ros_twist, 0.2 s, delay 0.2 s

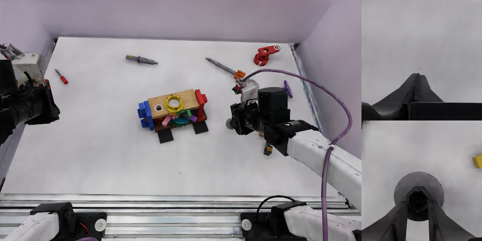R 317 -204 80, 62 34 -71, 48 -88 0, 17. L 278 325 216, 70 7 -71, 9 -100 0, 0. Camera -2 3 704, 46 -3 -89, 0 -100 3

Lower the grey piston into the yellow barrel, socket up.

right_twist: {linear: {x: -0.028, y: 0.024, z: 0.038}, angular: {x: -0.06, y: 0.22, z: -0.07}}
right_gripper: {position: 0.000}
left_twist: {linear: {x: 0.000, y: 0.000, z: 0.000}, angular: {x: 0.00, y: 0.00, z: 0.00}}
left_gripper: {position: 0.000}
